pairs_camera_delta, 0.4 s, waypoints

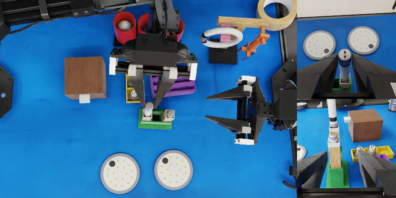R 143 20 603, -99 -9 6, 9 -98 18, 37. L 2 8 507, -7 91 42, -100 -7 -2, 15. Camera 757, 4 -17 -98

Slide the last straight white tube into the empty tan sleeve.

R: position x=+0 y=+0 z=+0 rotation rx=+0.1 ry=+0.0 rz=+0.0 grip=+1 | L: position x=+1 y=+0 z=+10 rotation rx=+0.0 ry=-0.9 rz=+0.2 grip=-15
